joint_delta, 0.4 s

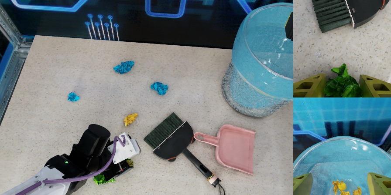R joints -2 120 135 -43 2 -1, 584 -329 366, 89 -6 -46, -6 -100 2, 63. L joints -27 99 46 -1 20 25, 319 79 30, 32 -54 -78, -86 -52 1, 37. Camera 167 7 759, 44 3 -90, 9 -100 1

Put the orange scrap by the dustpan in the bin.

R681444416517678596501 L495444512450501499524
